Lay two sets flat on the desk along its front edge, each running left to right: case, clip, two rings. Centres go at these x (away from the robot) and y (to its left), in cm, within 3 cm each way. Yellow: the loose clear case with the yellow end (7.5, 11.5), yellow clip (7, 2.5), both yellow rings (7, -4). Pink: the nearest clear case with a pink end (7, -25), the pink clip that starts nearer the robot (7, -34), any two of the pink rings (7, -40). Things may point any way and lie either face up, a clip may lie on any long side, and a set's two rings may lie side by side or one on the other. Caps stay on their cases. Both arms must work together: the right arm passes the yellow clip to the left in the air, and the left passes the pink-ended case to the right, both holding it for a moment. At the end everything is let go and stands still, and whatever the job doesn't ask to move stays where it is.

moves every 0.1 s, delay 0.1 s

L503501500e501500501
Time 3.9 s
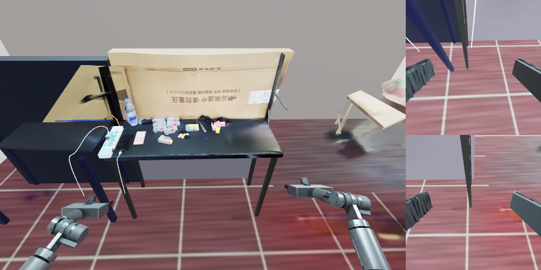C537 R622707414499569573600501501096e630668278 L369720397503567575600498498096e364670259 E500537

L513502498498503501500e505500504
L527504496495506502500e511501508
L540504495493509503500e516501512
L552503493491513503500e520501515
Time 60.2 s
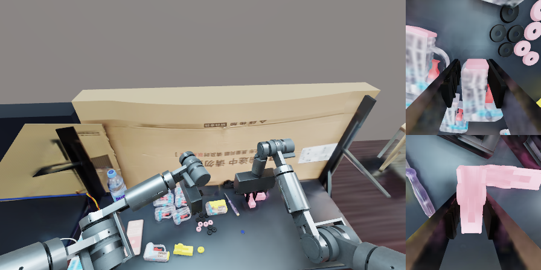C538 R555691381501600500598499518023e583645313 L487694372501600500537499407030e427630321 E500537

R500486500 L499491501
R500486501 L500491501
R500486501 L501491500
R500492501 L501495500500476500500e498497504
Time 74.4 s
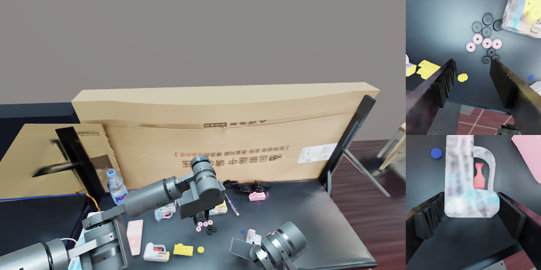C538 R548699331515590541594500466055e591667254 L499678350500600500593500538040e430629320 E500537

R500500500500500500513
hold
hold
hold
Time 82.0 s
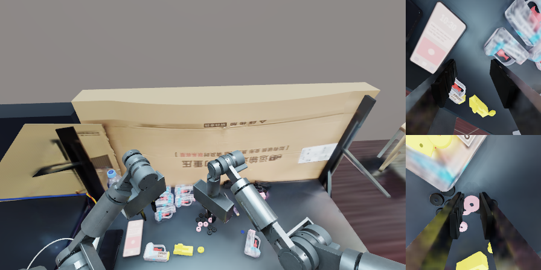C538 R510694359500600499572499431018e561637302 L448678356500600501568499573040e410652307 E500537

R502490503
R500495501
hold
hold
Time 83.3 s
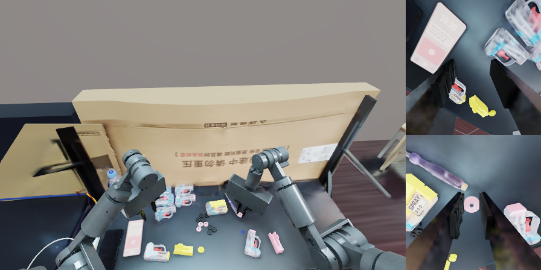C538 R546691363492600498581506441018e594653308 L448678356500600501568499573040e410652307 E500537

R584498473502482497500e580518491
R576497467502481495500e574512488
R564497466502482495500e563506487
R549497472501486495500e548502489
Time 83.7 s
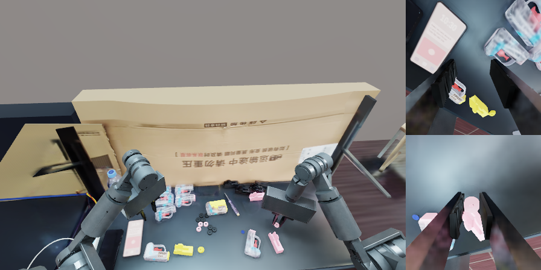C538 R579689350496600500594503466018e625660305 L448678356500600501568499573040e410652307 E500537

R529498482500492496500e528500494
R510500494e509500497
R502501499
hold
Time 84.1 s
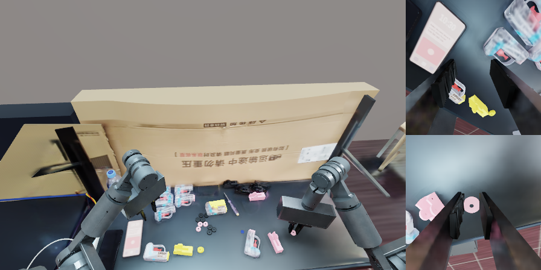C538 R589689344500600500597500476018e636661301 L448678356500600501568499573040e410652307 E500537

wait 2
R499511500e502503493
R499532500e504509480
R501536499e505510477
R502518497e503505488
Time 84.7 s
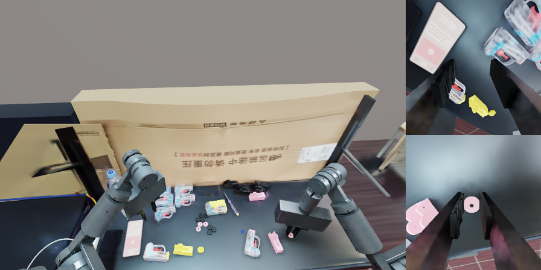C538 R589697344500600500597500476018e637662297 L448678356500600501568499573040e410652307 E500537

R501504498
hold
hold
hold
R500500500500500500511
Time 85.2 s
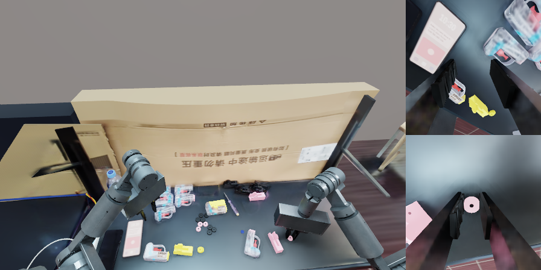C538 R589700343500600500597500476018e638663295 L448678356500600501568499573040e410652307 E500537

R500500500500500500511
hold
hold
hold
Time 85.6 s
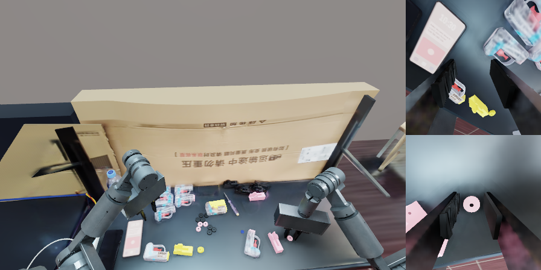C538 R589700343500600500597500476029e637663295 L448678356500600501568499573040e410652307 E500537

hold
R500494500
R500488500
R499486501
R499486501
R500486501
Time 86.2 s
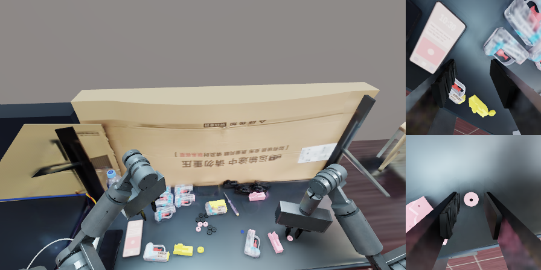C538 R589695343501600500597499476029e637663297 L448678356500600501568499573040e410652307 E500537

R500490501
R499490501
R499487500
R499486501
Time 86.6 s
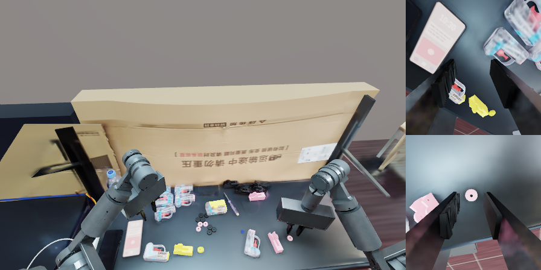C538 R589690343501600500597499476029e635662300 L448678356500600501568499573040e410652307 E500537

R500486501
R500486501
R499490501
R499495501
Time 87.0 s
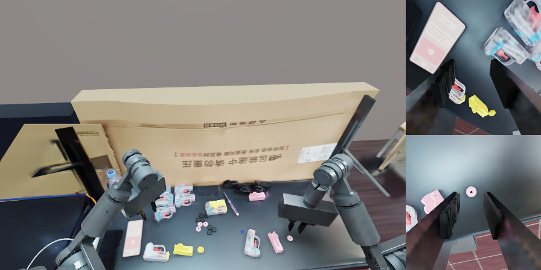C538 R589685343501600500597499476029e634660303 L448678356500600501568499573040e410652307 E500537

Re505498503
Re505498502
hold
hold
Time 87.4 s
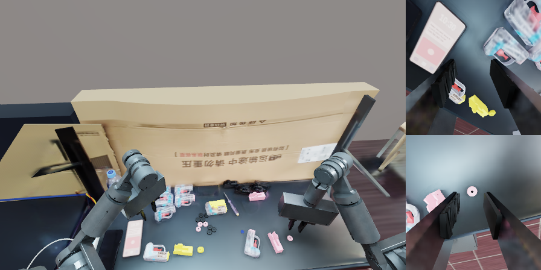C538 R589684344500600500597500476029e634659305 L448678356500600501568499573040e410652307 E500537

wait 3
R498501501500499501500e498500500
R489502506500497502500e491500501
R478504512499494502500e481500505
R468505517499491503500e472499507
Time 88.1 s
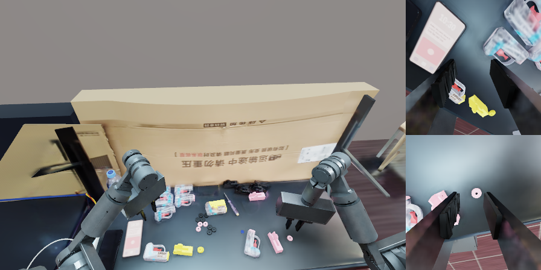C538 R586685346499600499598501480029e631659305 L448678356500600501568499573040e410652307 E500537

R460505520500488504500e465498506
R452506521500485504500e458496507
R446507520499482504500e453493507
R441508518500480503500e449490506
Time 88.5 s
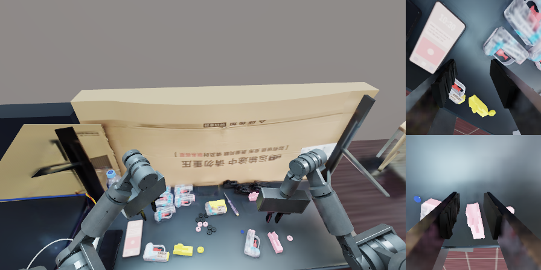C538 R568688355494600498600506500029e615658308 L448678356500600501568499573040e410652307 E500537

R437507515501478502500e446487504
R436507511501476501500e446484502
R436506506501475501500e447481500
R438505501501473500500e449479498
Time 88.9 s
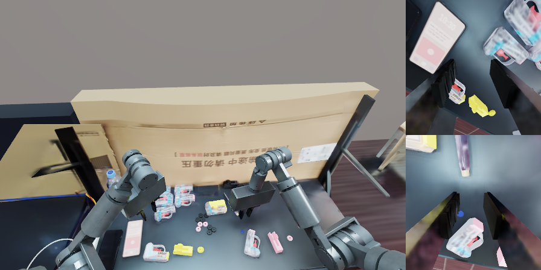C538 R541692362492600497593508535029e593652310 L448678356500600501568499573040e410652307 E500537

R441504496502473498500e451478496
R447502492502474498500e457478494
R452501490502476498500e462479493
R459500490503479497500e467481493
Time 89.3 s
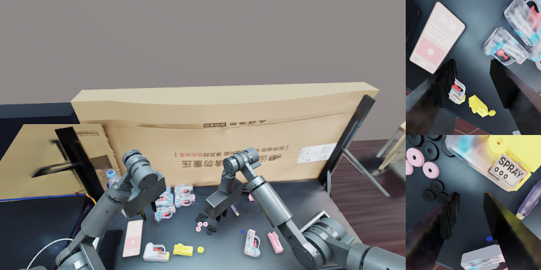C538 R520694361496600497575505566029e575644308 L448678356500600501568499573040e410652307 E500537

R468500490502482497500e474484493
R477499492501486498500e482488495
R486499495501492499500e490493497
R495499498e497498498
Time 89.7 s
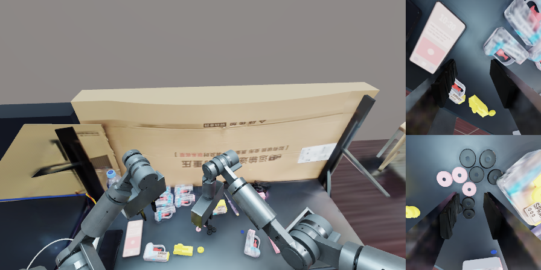C538 R505694357500600500554500584029e563637306 L448678356500600501568499573040e410652307 E500537

hold
hold
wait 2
R500507500500502500500e501502499
R500519500500506500500e503505497
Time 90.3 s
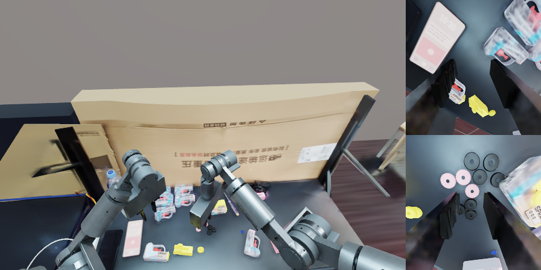C538 R504694357500600500553500585029e563637305 L448678356500600501568499573040e410652307 E500537

R500521500500506500500e503505497
R501510499e501503498
R501502499
hold
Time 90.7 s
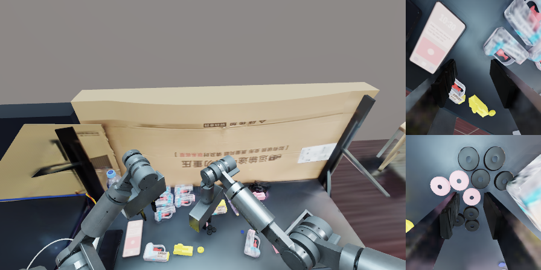C538 R504700357500600500558500581029e563638305 L448678356500600501568499573040e410652307 E500537

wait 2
R500500500500500500495
R500500500500500500495
R500500500500500500493
R500500500500500500493
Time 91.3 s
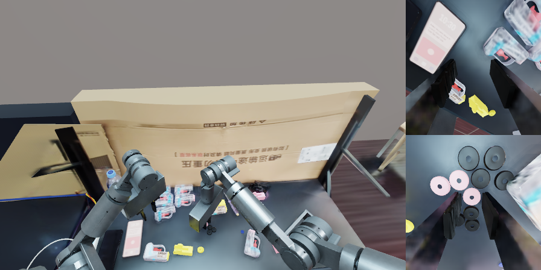C538 R504700357500600500558500581023e563638304 L448678356500600501568499573040e410652307 E500537

R500500500500500500495
hold
hold
hold
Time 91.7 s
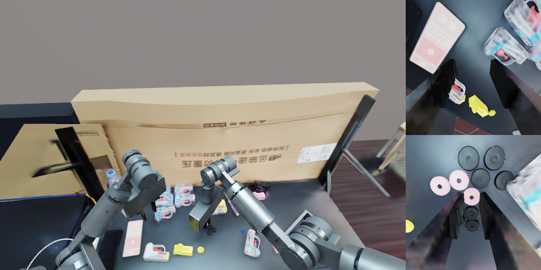C538 R504700357500600500558500581018e563638305 L448678356500600501568499573040e410652307 E500537

hold
R500494500
R500488500
R499487501
R500489501
R500494500
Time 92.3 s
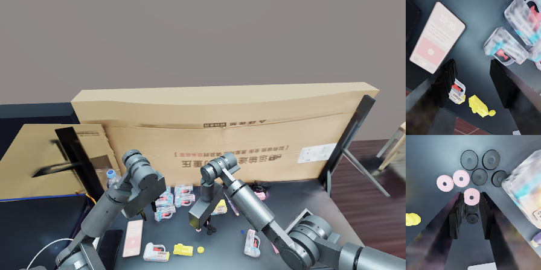C538 R505696357501600500558500581018e563637305 L448678356500600501568499573040e410652307 E500537

Re504500505
Re504500505
R501500502
hold
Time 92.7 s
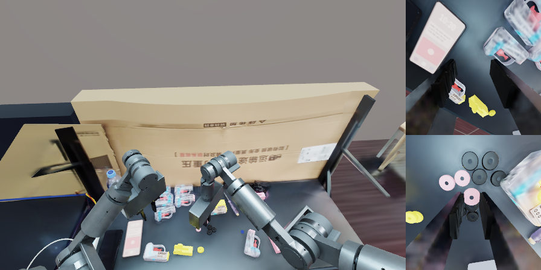C538 R504695357500600500558500581018e564637306 L448678356500600501568499573040e410652307 E500537

hold
hold
hold
R503500501500502501500e503502501
R512500503499506502500e511507502
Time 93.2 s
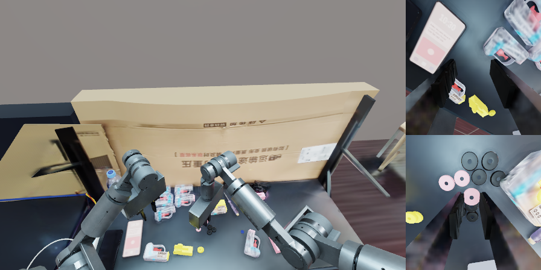C538 R504695357500600500558500581018e564637306 L448678356500600501568499573040e410652307 E500537

R525500505498511502500e520514505
R537499507497516503500e531519506
R549499507497519504500e541524505
R559498504497520504500e549527503
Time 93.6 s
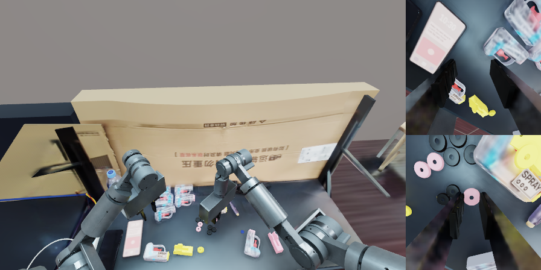C538 R517694359495600497573505568018e575644308 L448678356500600501568499573040e410652307 E500537

R566496498498520502500e555527500
R572495492499520501500e560526498
R575494485499518500500e564524494
R575493478500516498500e565519491
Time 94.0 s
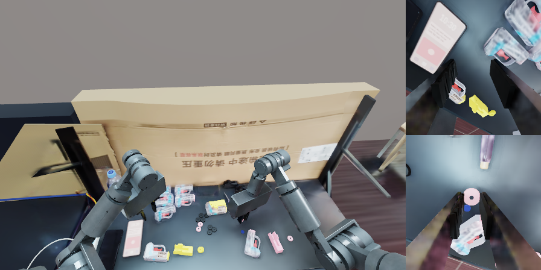C538 R545691356490599496590510543018e599655307 L448678356500600501568499573040e410652307 E500537

R572493472501514497500e563515489
R566494469501511495500e557510488
R559494469501508494500e550506488
R548495473501506495500e541503489
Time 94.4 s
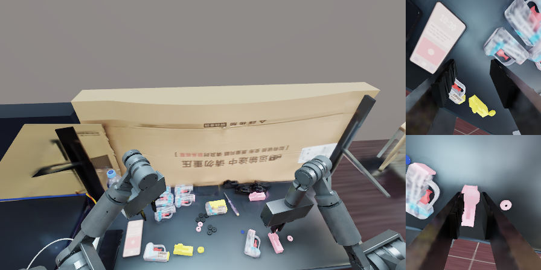C538 R575687343495600499597505525018e624661303 L448678356500600501568499573040e410652307 E500537

R536496478501505496500e532501491
R521498487501502497500e519500495
R508500496e506500498
hold
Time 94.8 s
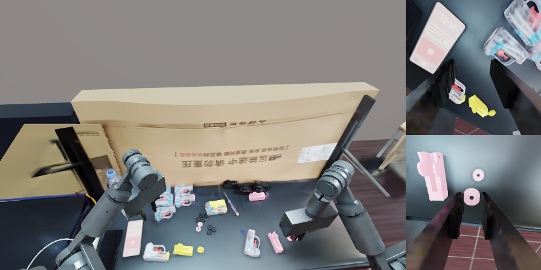C538 R588686335500600500598499520018e635662300 L448678356500600501568499573040e410652307 E500537

hold
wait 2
R499514500499500501500e502504490
R499541501e507511471
R501546498e508511468
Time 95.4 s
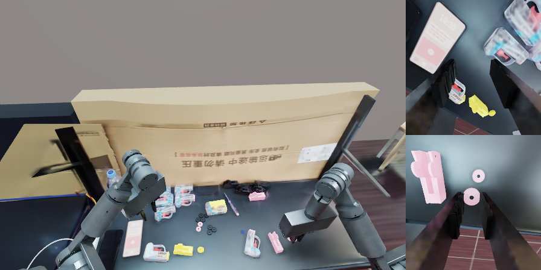C538 R587691336500600500598500520018e636663297 L448678356500600501568499573040e410652307 E500537

R502522495e504505485
R501505498
hold
hold
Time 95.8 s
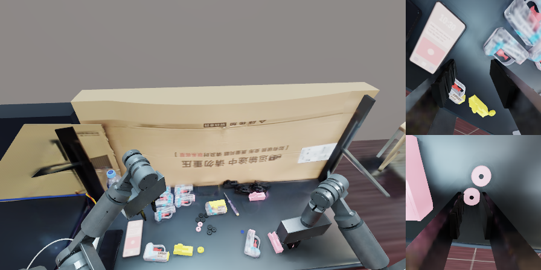C538 R588700335500600499598500520018e638665290 L448678356500600501568499573040e410652307 E500537

hold
R500500500501500499511
R500500500501500499511
hold
hold
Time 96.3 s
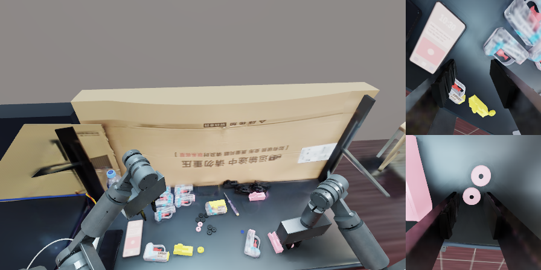C538 R588700335500600500598500520029e638665290 L448678356500600501568499573040e410652307 E500537

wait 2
R500494500
R500488500
R499486501
R499491501
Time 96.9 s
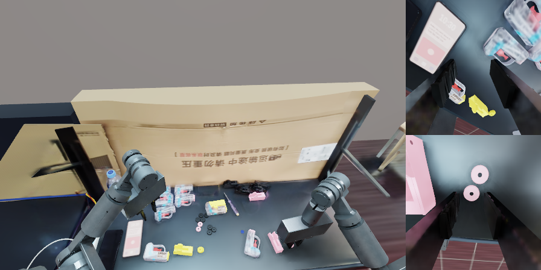C538 R588697335501600500598499520029e637665291 L448678356500600501568499573040e410652307 E500537

R500497501
hold
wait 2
R509485534507500502500e508493515
R528452596521500505500e524477541
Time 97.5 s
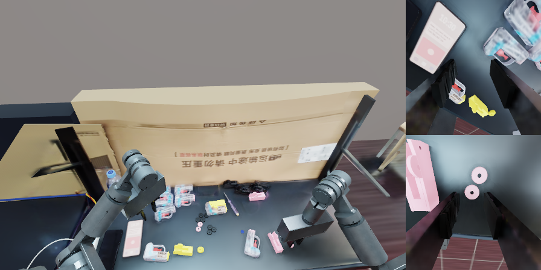C538 R588694338500600502598500520029e638664294 L448678356500600501568499573040e410652307 E500537

R534441603524501505500e527472544
R519468547511501502500e514486520
R505493510
hold
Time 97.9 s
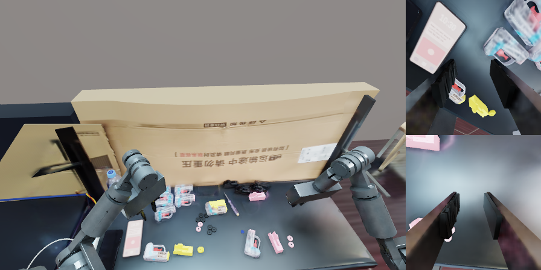C538 R598678367495597525598500519029e645656306 L448678356500600501568499573040e410652307 E500537

hold
hold
hold
hold
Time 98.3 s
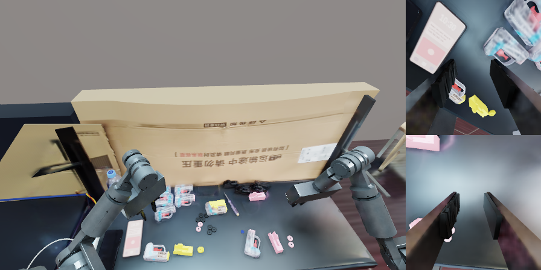C538 R598678367495597525598500519029e645656306 L448678356500600501568499573040e410652307 E500537

hold
hold
hold
hold
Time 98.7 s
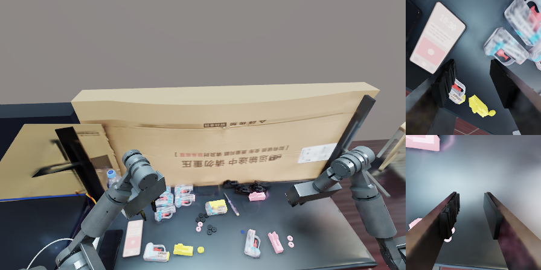C538 R598678367495597525598500520029e645656306 L448678356500600501568499573040e410652307 E500537

hold
hold
hold
hold
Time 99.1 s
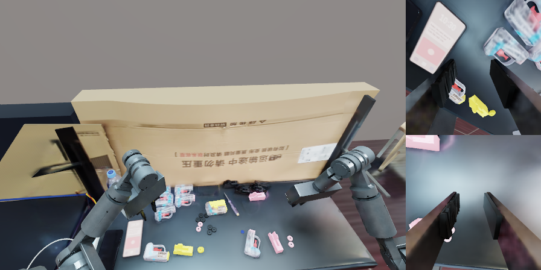C538 R598678367495597525598500520029e645656306 L448678356500600501568499573040e410652307 E500537

done
